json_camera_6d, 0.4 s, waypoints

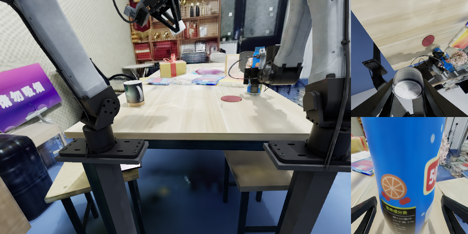R 374 -189 738, 14 -24 96, 99 0 -15, 96. L 2 -260 453, 54 69 49, 21 -67 71, 41. Camera 231, -6 -91 -40
{"right": {"position": [0.374, -0.189, 0.738], "rotation": [-0.040, -0.970, -0.240, 0.989, -0.004, -0.149], "gripper": 0.096}, "left": {"position": [0.002, -0.260, 0.453], "rotation": [-0.817, 0.279, 0.505, 0.214, -0.667, 0.714], "gripper": 0.041}}

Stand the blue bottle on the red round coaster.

{"right": {"position": [0.375, -0.187, 0.743], "rotation": [-0.038, -0.972, -0.230, 0.989, -0.004, -0.148], "gripper": 0.096}, "left": {"position": [0.002, -0.260, 0.453], "rotation": [-0.816, 0.280, 0.505, 0.214, -0.666, 0.715], "gripper": 0.000}}
